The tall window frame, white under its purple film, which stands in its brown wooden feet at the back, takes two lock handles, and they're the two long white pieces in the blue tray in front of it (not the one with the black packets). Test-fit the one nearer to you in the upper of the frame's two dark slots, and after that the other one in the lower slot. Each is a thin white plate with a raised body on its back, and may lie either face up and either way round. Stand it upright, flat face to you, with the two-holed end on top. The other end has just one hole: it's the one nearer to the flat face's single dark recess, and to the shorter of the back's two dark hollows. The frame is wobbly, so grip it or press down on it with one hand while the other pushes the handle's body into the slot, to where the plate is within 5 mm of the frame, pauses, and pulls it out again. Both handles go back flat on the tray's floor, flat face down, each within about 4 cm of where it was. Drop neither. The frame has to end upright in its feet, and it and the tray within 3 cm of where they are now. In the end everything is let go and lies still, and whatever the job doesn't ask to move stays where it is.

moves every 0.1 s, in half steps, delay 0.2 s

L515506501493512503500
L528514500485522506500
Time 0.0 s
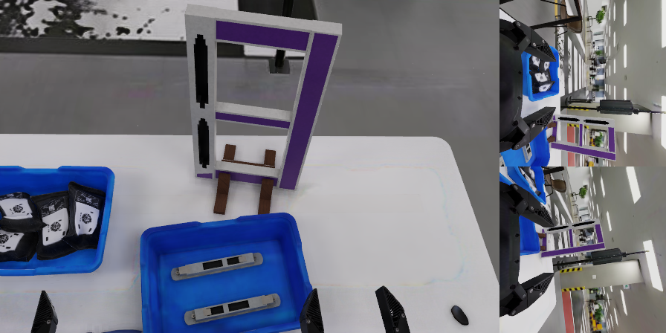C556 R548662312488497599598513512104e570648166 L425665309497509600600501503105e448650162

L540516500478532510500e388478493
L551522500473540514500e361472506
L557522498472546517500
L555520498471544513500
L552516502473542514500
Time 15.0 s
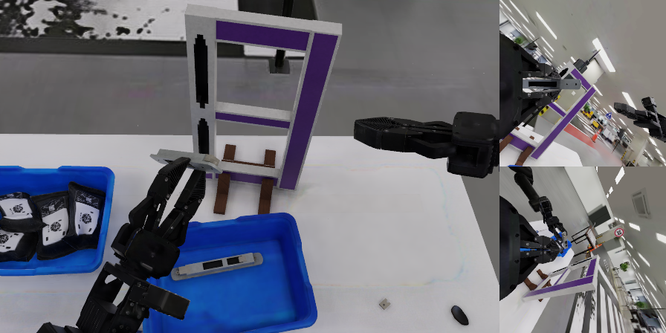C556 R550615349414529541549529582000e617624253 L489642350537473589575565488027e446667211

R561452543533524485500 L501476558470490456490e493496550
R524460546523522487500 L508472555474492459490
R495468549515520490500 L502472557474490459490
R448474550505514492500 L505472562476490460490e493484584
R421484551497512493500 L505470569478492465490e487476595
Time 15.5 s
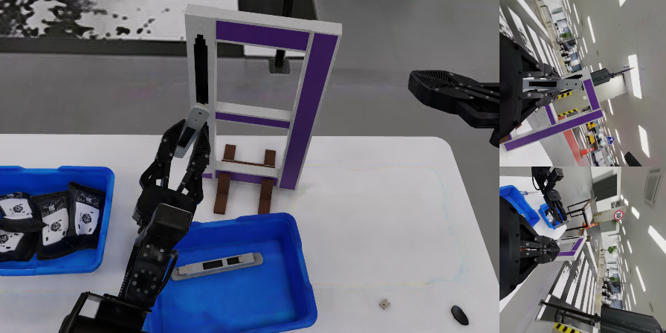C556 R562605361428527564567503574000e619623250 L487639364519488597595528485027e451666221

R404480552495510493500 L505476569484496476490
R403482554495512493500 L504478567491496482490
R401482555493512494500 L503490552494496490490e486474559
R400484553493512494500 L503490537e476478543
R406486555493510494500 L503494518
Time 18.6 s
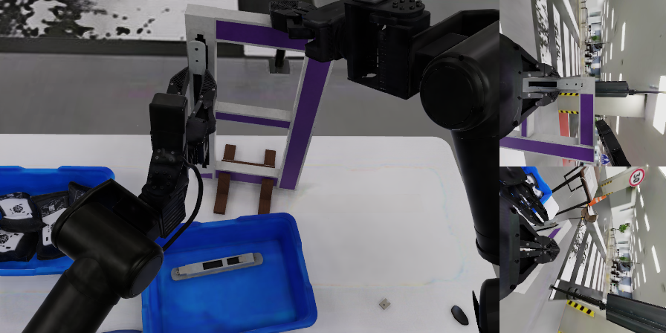C556 R517607394450540577583500555000e584613284 L488635388511504599599499489027e437652253

R499520496
R499518496
R499518498
R499518498
R499518498
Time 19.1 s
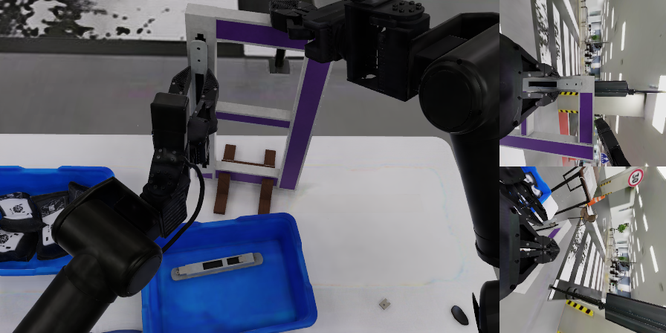C556 R517607394450539577584499555000e584614283 L489635388512504599599499489027e435650254

R499518498
R499518496
R499518496
R499518498
R499518498
R499518496
R499518496
R499518498
R499518498 L499502503
R499518496 L500504506498500501490
R499518496 L501502508
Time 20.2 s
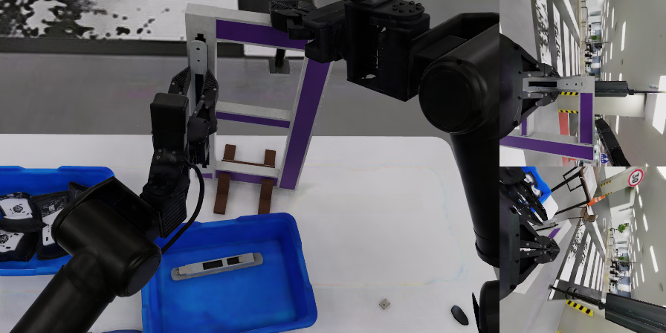C556 R517607394450539577584499555000e584614283 L488635388511504599599499489027e434650255

R499518498 L503498507e489484515
R499518498 L505498507e487484516
R499518496 L503496507
R499518496 L501498508
R499518498 L502498510
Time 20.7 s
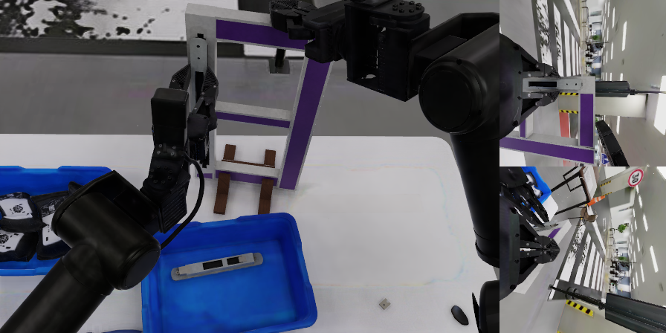C556 R517607394450539577584499555000e584614283 L488635390511505599599500489027e433648257

R499518498 L502500510504500499490
R499518496 L502500512508500499490
R499518496 L503502507506500500490e494492507
R499518496 Le491492505
R499518496
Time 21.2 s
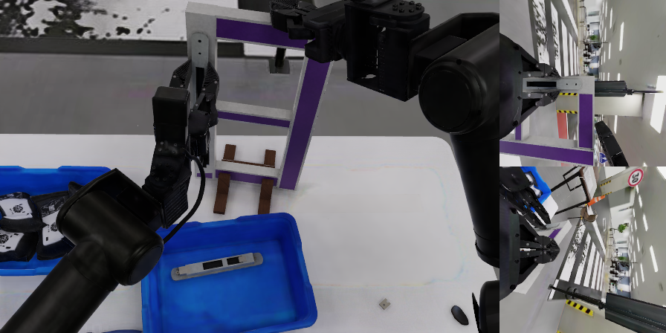C556 R517607394450539577584499555000e584614283 L489635392511501599599499489027e433647258

R499518496
R499518496
R499518496
R499518496
R499518496
R499518496
R499518496
R499518496
R499518496
R499518496
R499518496 L499500496
R499518496 L500500494
R499518496 L498498490
R499518496 L498496488504500499490
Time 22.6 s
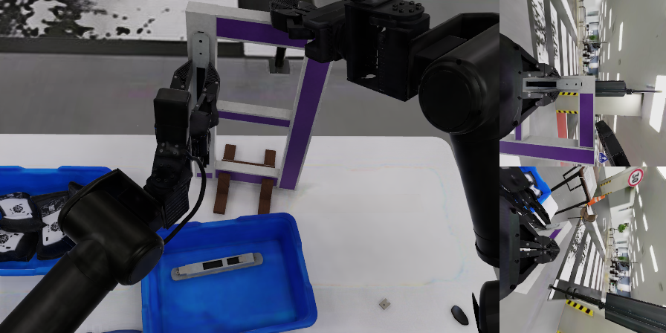C556 R517607394450539577584499555000e584614283 L489636392512501599599500488027e432646259

R499518496 L497492486506500498490
R499518496 L499492485506500498490e481498496
R499518496 L501492487508500499490e482496498
R499518496 L502488489508502499490
R499518496 L502494493
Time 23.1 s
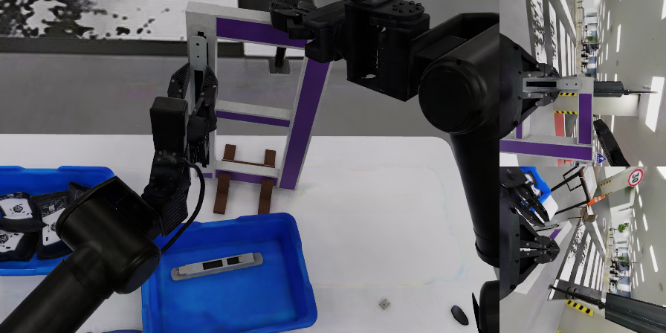C556 R517607394450539577584499555000e584614283 L488634389511497599599500489027e430647257

R499518496 L500498496
R499518496
R499518496
R499518496
R499518496
R499518496
R499518496
R499518496
R499518496
R499518496
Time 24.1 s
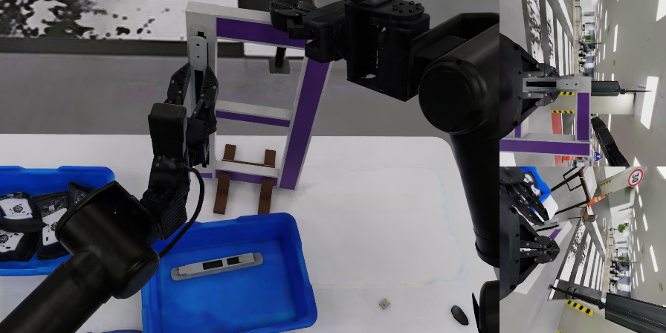C556 R517607394450539577584499555000e584614283 L488633388512495599599499488027e429647257

R499518496
R499518496
R499518496 L500500506
R499518496 L500500511498500501490
R499518496 L502496512
R499518496 L504494509
R499518496 L502496510
R499518496 L502496510
R499518496 L502494510e499488513
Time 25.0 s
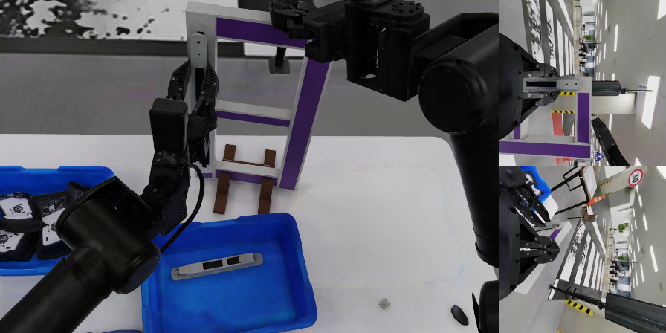C556 R517607394450539577584499555000e584614283 L488634390512496599599500488027e430646258

R499518496 L502494510e498488511
R499518496 L500498511504500500490
R499518496 L502500510508500499490
R499518496 L503502507
R499518496 L501502504
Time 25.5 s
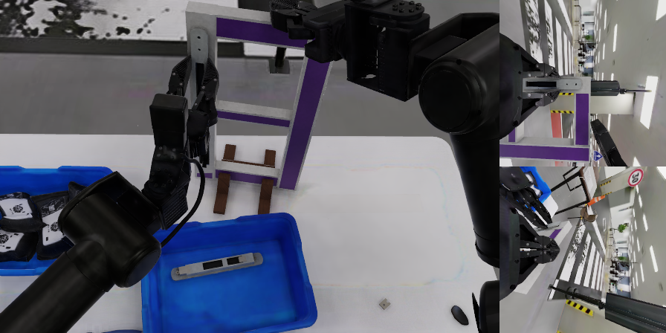C556 R517607394450539577584499555000e584614283 L488633392512493599599499488027e430644260

R499518496
R499518496
R499518496
R499518496
R499518496
R499518496
R499518496
R499518496
R499518496
R499518496
R499518496
R499518496
R499518496
R499518496
R499518496
R499518496
R499518496
R499518496
R499518496
R499518496
R499518496
R499518496
R499518496 L500500494
R499518496 L500500489
R499518496 L497502482
R499518496 L495502476
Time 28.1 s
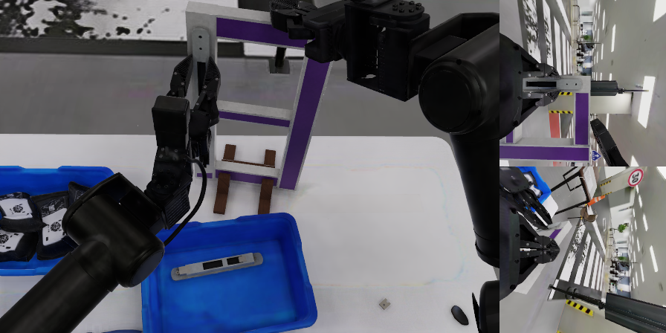C556 R517607394450539577584499555000e584614283 L489633392512492599599499488027e431645259

R499518496 L494502462
R499518496 L494504451
R500502496 L498508432501510497490
R502484495 L502506420505518496490
R527476481498496501500 L504510409508526493490
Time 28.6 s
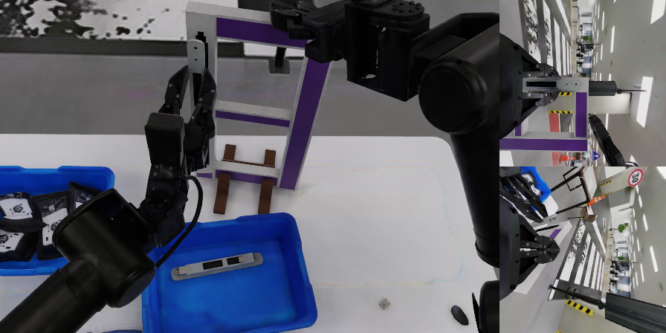C556 R517607394450540577583499555000e586614283 L488631382515490598599499485027e423647252

R550468468503492503500 L512508401510534492490
R578472457508492505540 L511514400511542489490
R584484446509490507540 L513512401513546489490
R593494441509488507540 L510514404513546489490
R595496440508488505524 L511510406515546488490e478506448
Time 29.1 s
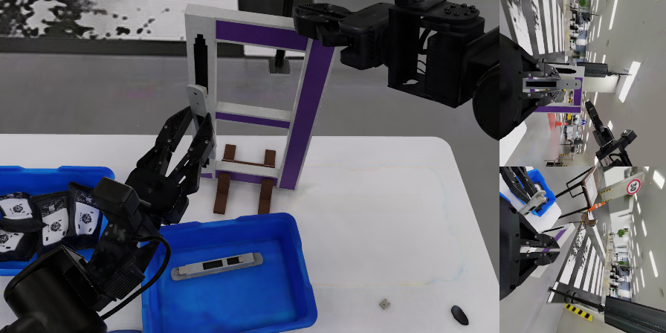C556 R530604384443537573579501561026e598614276 L492631357545477586588494452027e409649237

R597498440508488505512 L509514407513546489490e490510457
R596498438509488507505 L507514407512544487490
R596502438508488505500 L506510410514544486490
R592504437508488505500 L510510408512546487490
R563512440507484506500 L510510419511540489490
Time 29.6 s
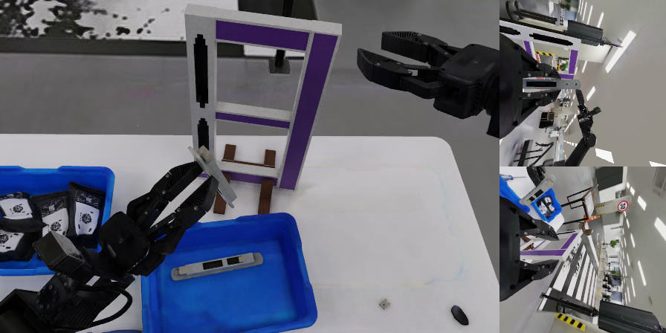C556 R554604368432528567570500571050e619617256 L496631331574459553557496418027e405649228

R535524440506478504500 L511508427511536489490
R492536441503470503500 L507506452506524493490
R463544443501464504500 L505502473502514495490
R438552444501460504500 L501498487501506497490e507506495
R424558446501458504500
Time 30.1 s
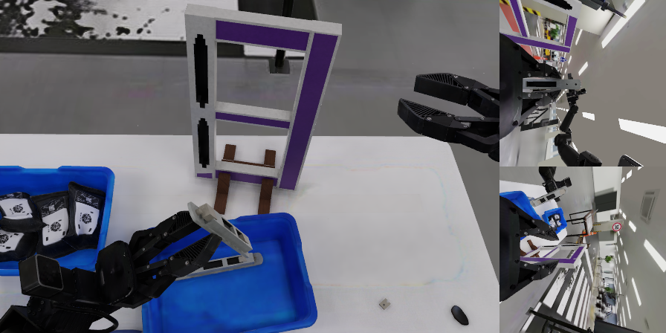C556 R558610351416522549550500587050e626618242 L499632314582450527531500405027e407651228

R416556442501456504500
R417552444501456504500
R417550444501456504500
R417552446500456504500
R417550444501456504500
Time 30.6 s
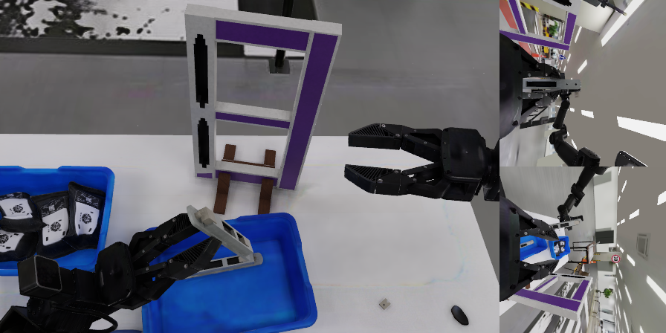C556 R537625336403520512512500599050e619626247 L499632314582450527531500405027e407651227

R417550446501456504500
R426544451501460504500
R432540457501466504500
R453524473501476504500
R470514484501486502500
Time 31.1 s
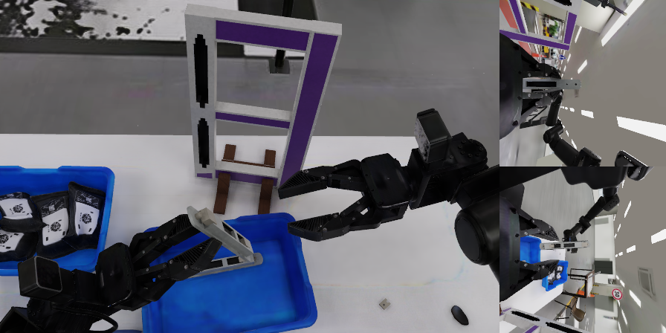C556 R518639322405517475474500597050e608634256 L499632314582450527531500405027e407651227

R488502496
R496498500
R499496503
R499496503
R498494501
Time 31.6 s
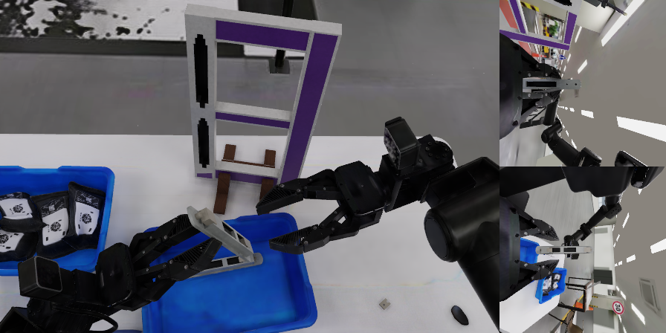C556 R514641320406516469469500595050e603636259 L499632314582450527531500405027e407651227

R498494501
R498496501
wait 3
R485502495500500500484
R474504488498498501484
R473508485496498501488
R483510489498500501495
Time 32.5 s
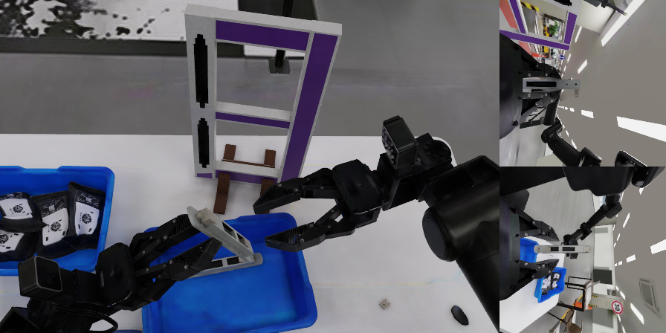C556 R512640319406516469468499595038e603636259 L499632314582450527531500405027e407651227

R486508492
R485506493
R485506493
R486506492
R489506494
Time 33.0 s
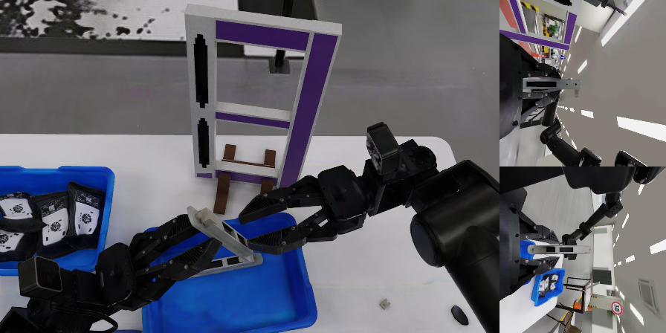C556 R508641318406515469468499595034e602637259 L499632314582450527531500405027e407651227

R489506494
R487506494
R492504495498498501466
R497504497498498501466
R500504500499500498477
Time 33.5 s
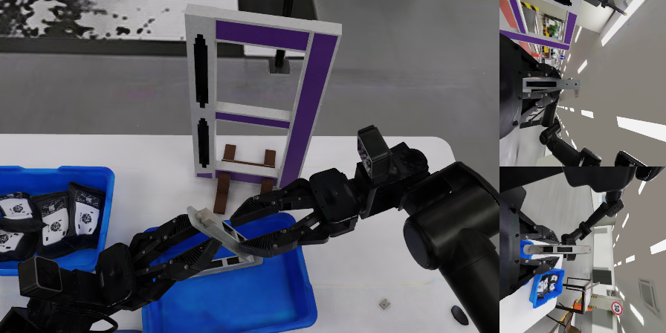C556 R505642316406515468468500595024e601638259 L499632314582450527531500405027e407651227

R500504500499500498481
R500504500499500498481
R501504497500500500481
R501504497
hold
hold
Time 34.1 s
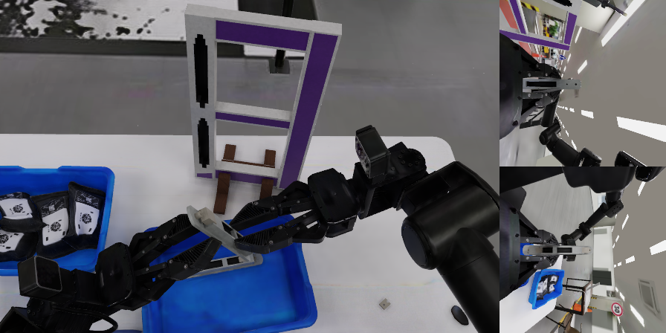C556 R505642316406515468468500595020e601638259 L499632314582450527531500405027e407651227

hold
L500500500500500500524
L500500500500500500524
L500500500500500500521
R501496502 L499500503500500500509
R501496502
R501496502
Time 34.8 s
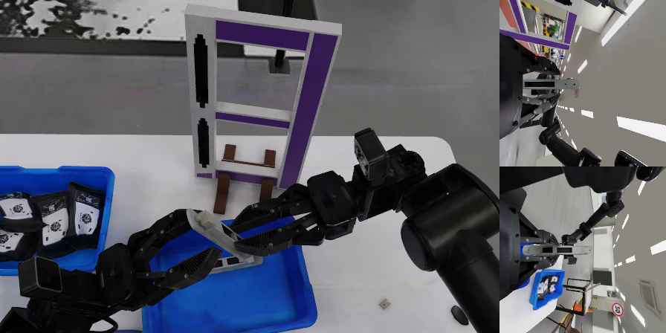C556 R505643316407515468467500595020e601638259 L499632314582449527531500405049e407651227

R501496502
hold
L481514494
L463524486
R503526501503502486490 L438536489498490505500
R505552502506502472490 L424538492495480508500
R506578498512502459490 L417532495490468512500
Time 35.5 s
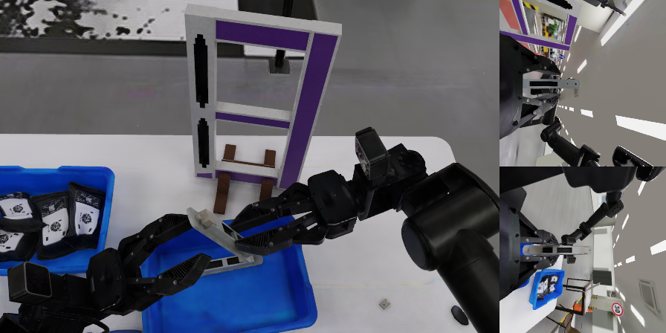C556 R505644317407519469469500595020e601637259 L492636313582450529533500406050e404649223

R506596498515502449490 L419526496489462515500
R507600495516500447490 L420522498487458518500
R507598495516500447490 L419520501486454518500e451444433
R509600495516502447490 L428516497489458517500e459448443
R508600493516502447490 L437516498489464515500
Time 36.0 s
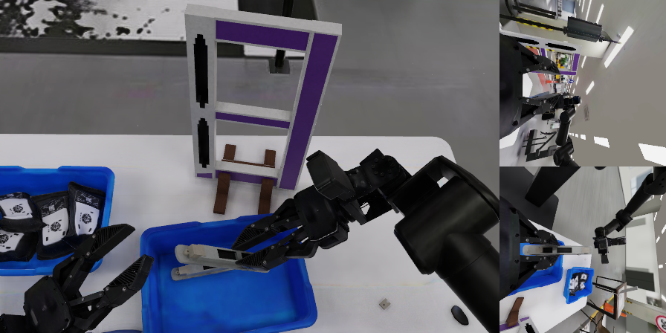C556 R508668318424561477472501596020e603633262 L470642314570465562566498425050e392639210

R508600493514500447490 L459510499492476512500
R502598493514500447490e454506530 L477506496497488508500
R502600493513500455490e449516524 L492504497499494503500
R498598488508498465490
R503600492505500474490
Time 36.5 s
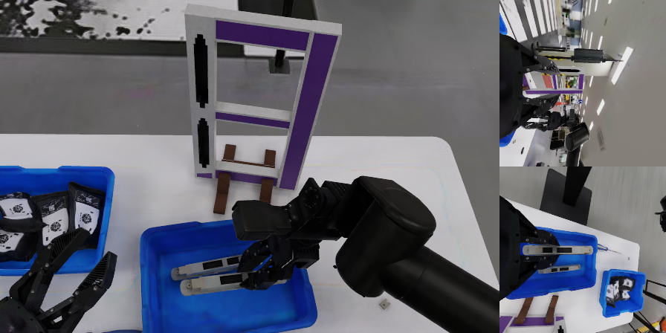C556 R511694318460591490476500597020e597632267 L460644315558474577580500440050e385630203

R500598496502500484490
R502590495499500492490
R502580493
R502562495
R500548494
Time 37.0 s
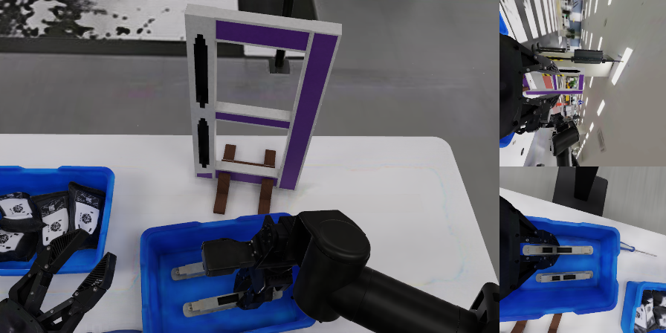C556 R511717318472596493476500597020e589637268 L460644314558474577580500440050e385630203

R499530496
R499520496
R499510496502500499514
R499506496502500499514
R499504496500498500512
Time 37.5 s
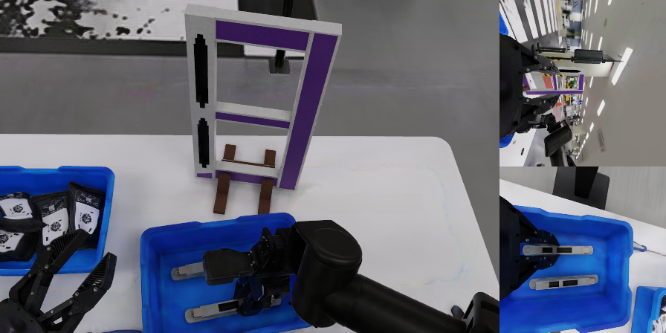C556 R511724318472596493476500597020e587639267 L460644314558474577580500440050e385630203

R501504497500498500505
R501504497
R501502497
R501502497
hold
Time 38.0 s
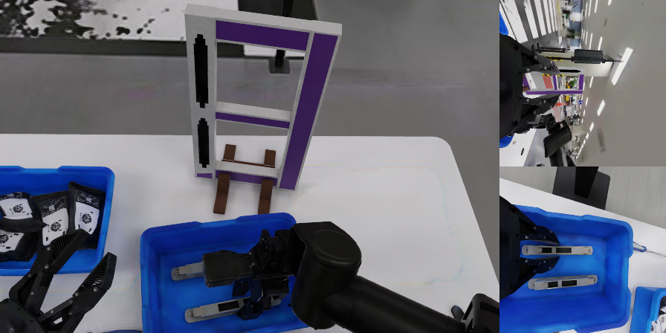C556 R511724318472596493476500597032e587639267 L460644314558474577580500440050e385630203

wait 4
R500480500
R500460500
R494444517501500502500
R491438531500502504500
R484452560499502509526
R479470579498500511526
R480488587498502511519
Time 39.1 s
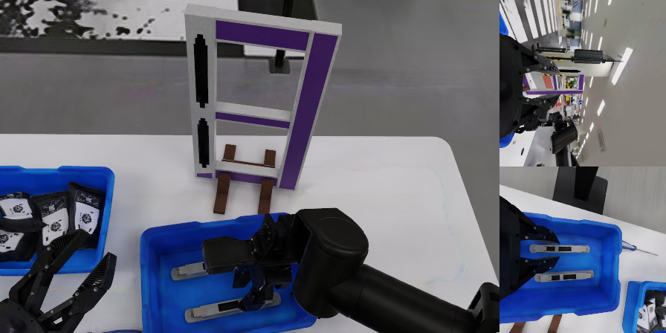C556 R510713322470595492475500597039e586636270 L460644314558474577580500440050e385630203

R479498590498504511507
R484502566497504510500
R493498543498504505500
R498498522
R495496508
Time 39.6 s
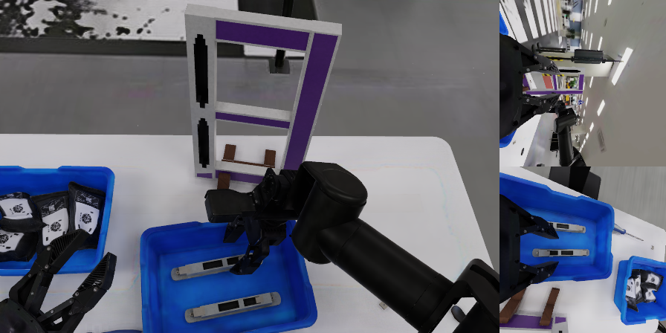C556 R506713339462592490476501597058e576633276 L460644314558474577580500440050e385630203

R494496502
R494496500
R496496501
R496496501
R496496501
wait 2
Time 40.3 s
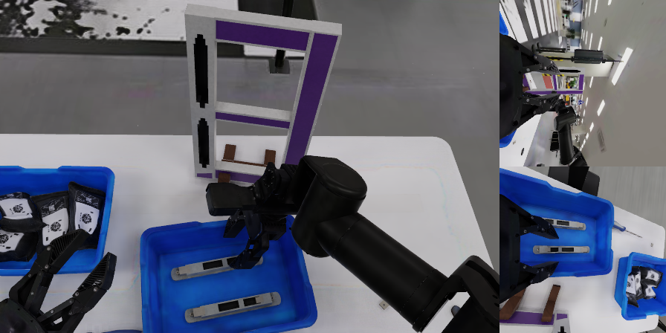C556 R505712340462592490476501597058e574632277 L460644314558474577580500440050e385630203

hold
hold
R495514498500500500475
R489530494501500502475
R488540490500500500481
R490538491499500498493
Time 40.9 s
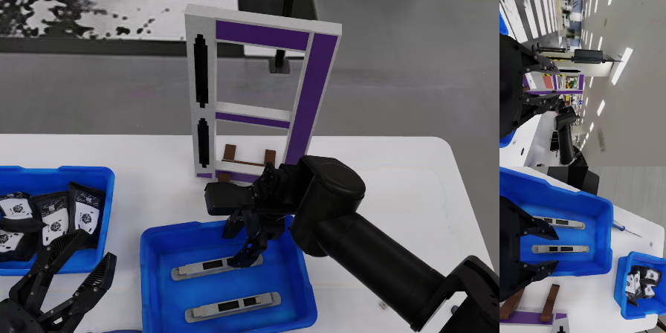C556 R504714341460591491477500597040e573633277 L460644314558474577580500440050e385630203

R492528495
R496524495
R496522495
R496520495
R496518495
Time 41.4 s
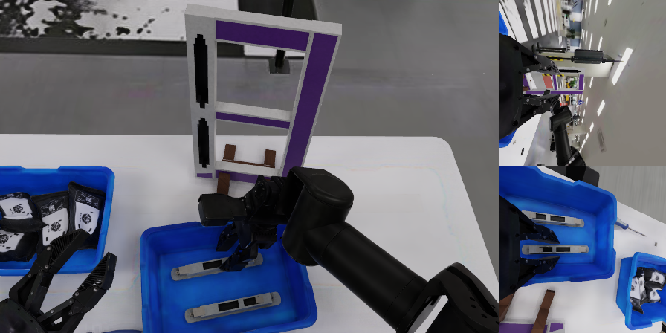C556 R501721339461592491477500597033e569634276 L460644314558474577580500440050e385630203

R497518497
R497518497
R499514496
R501508497500500500467
R501506497500498500467
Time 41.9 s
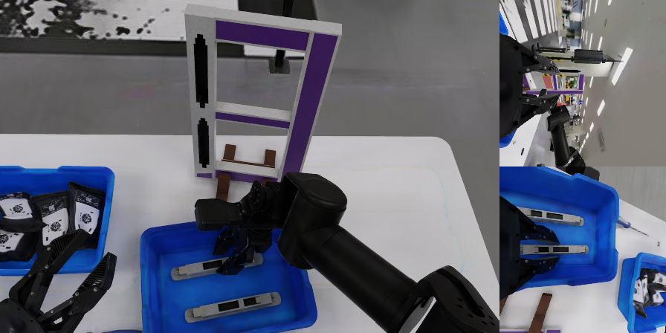C556 R500724339461591490477500597033e566635276 L460644314558474577580500440050e385630203

R502504499500498500478
R501504497500500500481
R501504497499500498481
R502504499499500498481
R504504499
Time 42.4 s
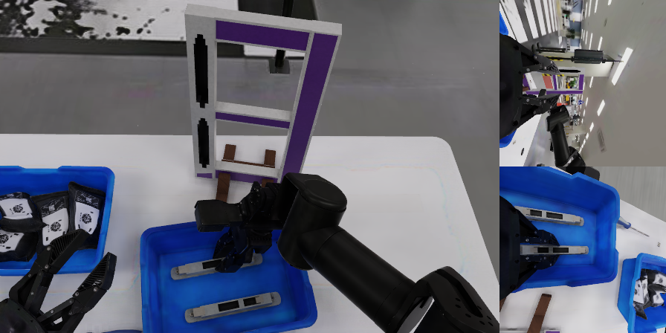C556 R500724339461591490476500597020e566635276 L460644314558474577580500440050e385630203

R504504499
R502504499
R502502499
R502502499
R502502499
R502502499
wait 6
R502484499
R502464499
R498426501501500504490
R493396503501500508490
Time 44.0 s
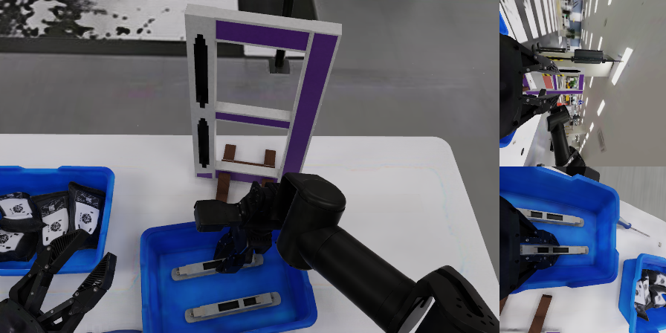C556 R501722338462592489477502597020e569634276 L460644314558474577580500440050e385630203

R493378498498498518490
R495374491495496527490
R500376483493498539490
R499378475491498549490
R506382470488496552490 L514492497501514497500
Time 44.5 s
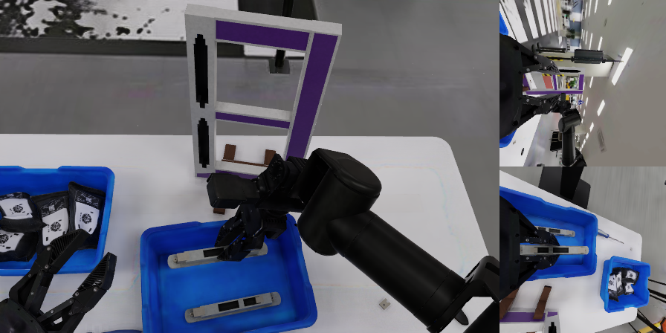C556 R500695334446583484475502597020e582632274 L460644314558474577580500440050e385630203

R506380470488496554490 L529484491504526494500
R508380469488498554490 L541474491507536491500
R509382467487498554490 L553470488508544488500
R509382469487498554490 L555466492508544488500
R509384469487498554490 L557466491508544488500
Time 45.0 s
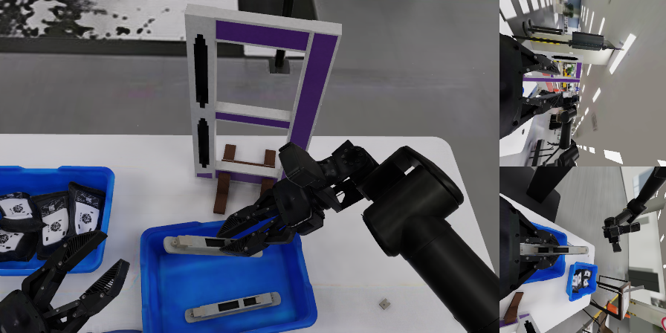C556 R501666324415546473471502596020e595635266 L469640311575468558561498421050e387634208

R510394470489498549490 L554466496507538491500
R510408475490498542490 L552466502507530491500
R509434484494500530490 L545470504506520493500
R505456490499500520490 L541476508503512497500
R500474496502500510490 L526484507
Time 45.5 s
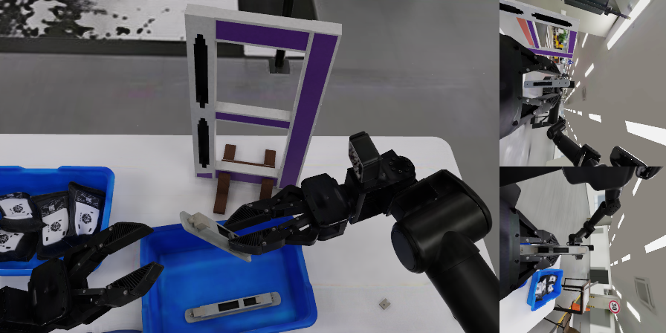C556 R503643317405506469469501595020e598640259 L483633309586459530533499406050e393640217

R500484500 L517490504
R501486502 L509496501e507508497
R501488502 L504496500
R501488502
R501492502
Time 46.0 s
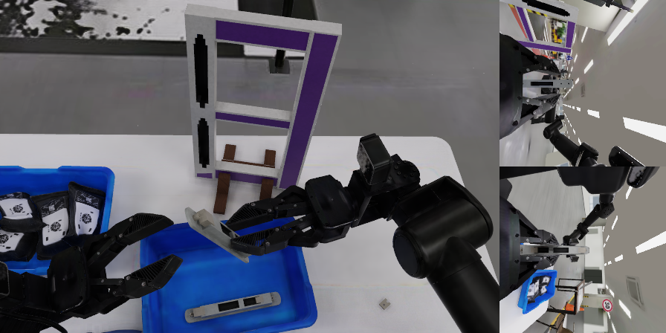C556 R504641316405503469469500595020e598641258 L487630310586458528531500405050e395643220

R501494502
hold
hold
hold
hold
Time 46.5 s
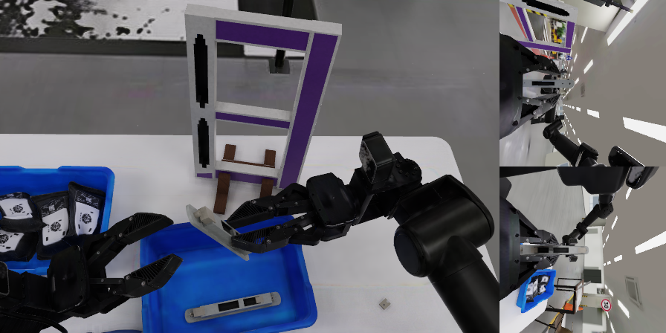C556 R504640316405502469469499595020e598641258 L487630310586458528531500405050e396643220

L513492506500500500490
L525486510500500500490
L527482509502502499492
L519488506
L515490505
L515492505
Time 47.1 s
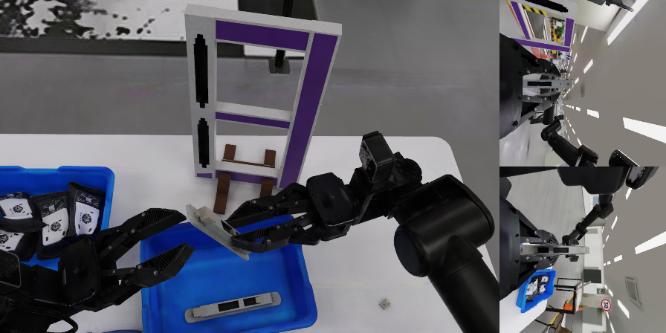C556 R504639316405502469469499595020e598641258 L491628312586458528530500405041e397644222

L516492502
L514494503
L511494502
L510494503
L511494502
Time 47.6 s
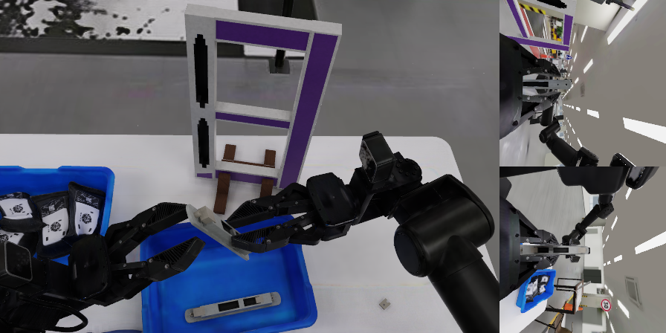C556 R504639316405502469469499595020e598641258 L494626313586458528530500405040e398645224

L509496501500500500460
L504498499500500500460
L502500499501500502471
L502500499500500500474
L500500500500500500474
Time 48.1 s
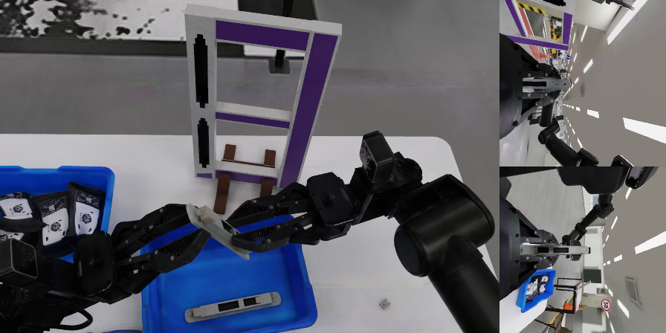C556 R504639316405502469469499595020e598641258 L496626314586458528530500405027e399645225

L500500500500500500474
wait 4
R499502498500500500523
R499502498500500500523
R500502500499500498520
R500502500497500499508
hold
hold
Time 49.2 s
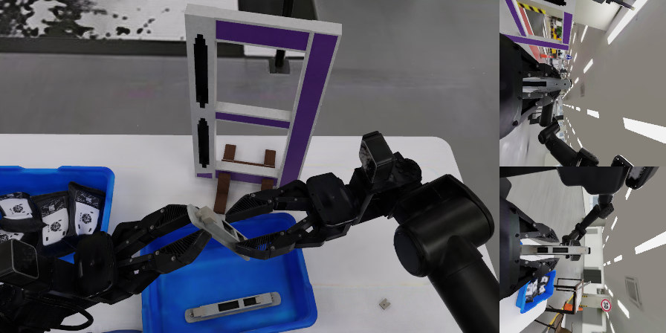C556 R503639316405502468468499595041e599641258 L496626314586458527530500405027e399645225

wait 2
R520500507
R542498514
R566486533501510497500 L497514527497486503490
R579474545500520496500 L495528553492474507490
R587460555500532494500 L492542576486464509490
